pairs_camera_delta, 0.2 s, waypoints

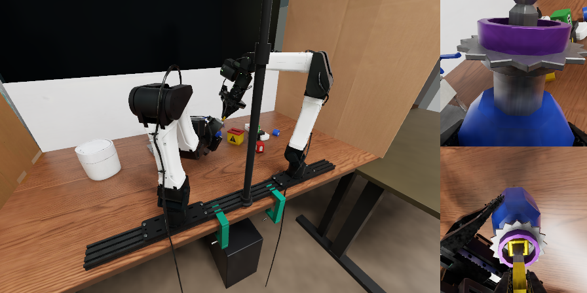R 19 -132 774, -42 78 45, 86 20 47, 8. L -24 -55 817, 38 -28 88, 81 56 -17, 54. Camera 528, 0 -86 -51

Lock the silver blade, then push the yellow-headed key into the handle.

R: position x=+12 y=-20 z=-11 rotation rx=-0.5 ry=+0.1 rz=+0.6 grip=-8 | L: rotation rx=+0.1 ry=+0.0 rz=+0.1 grip=-13
